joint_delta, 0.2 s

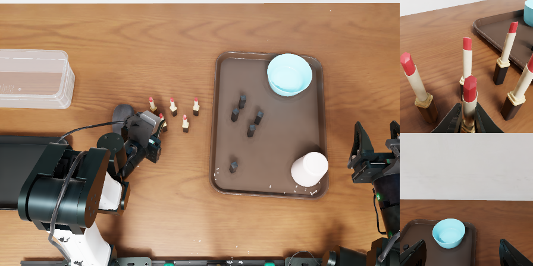R joints -16 24 34 -20 -18 -1, 247 -267 312, 99 3 -17, 3 -100 -1, 58. L joints -8 109 15 74 25 7, 353 139 68, 80 -51 -31, -54 -84 1, 9. Camera 26 42 908, 34 0 -94, 0 -100 0

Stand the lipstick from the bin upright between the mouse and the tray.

R497503510492496493501 L502505495506498504492
